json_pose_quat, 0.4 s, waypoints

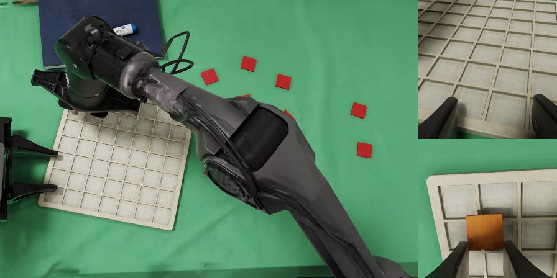R 325 88 35, 0 11 -99, -26 -96 -10, 23. L 226 146 16, 3 -93 -36, -100 -3 1, 50. Camera 2 -6 865, 31 -12 -94, -4 -99 11
{"right": {"position": [0.325, 0.088, 0.035], "rotation": [0.053, -0.990, 0.132, 0.008], "gripper": 0.023}, "left": {"position": [0.226, 0.146, 0.016], "rotation": [0.397, 0.595, -0.570, 0.405], "gripper": 0.050}}

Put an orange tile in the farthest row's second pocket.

{"right": {"position": [0.330, 0.086, 0.042], "rotation": [0.061, -0.989, 0.135, 0.000], "gripper": 0.016}, "left": {"position": [0.228, 0.159, -0.011], "rotation": [0.360, 0.622, -0.591, 0.367]}}
